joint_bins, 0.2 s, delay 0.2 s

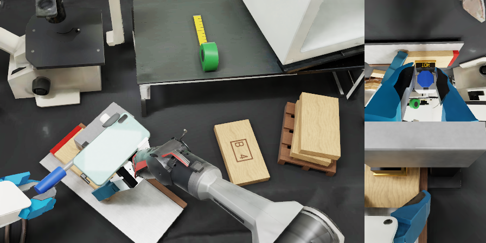R joints 40 110 -79 8 32 125, 387 57 40, 39 36 -85, 69 -73 1, 98. L joints 22 76 -56 -39 61 39, 345 196 117, 45 -47 -76, 73 68 1, 25. Camera 3 5 918, 50 -12 -85, -15 -99 6

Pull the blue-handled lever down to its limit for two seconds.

127 126 131 131 127 126 151 122 126 118 124 129 117 21
